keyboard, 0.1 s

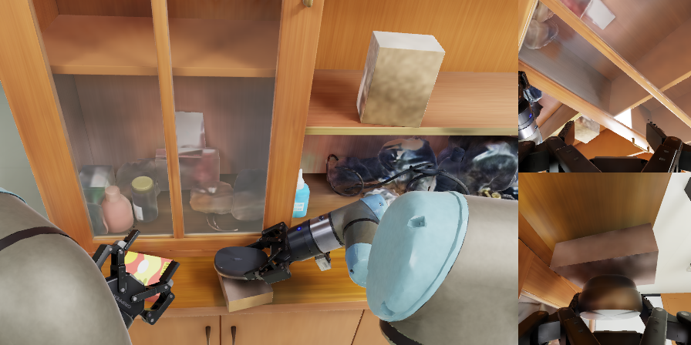R 19 736 613, -82 57 2, -2 0 -100, 70. L -141 543 479, 44 -31 84, -64 -77 6, 88. Camera 816, 4 62 79, 100 -6 0

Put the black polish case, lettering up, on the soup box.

R> r3 x40
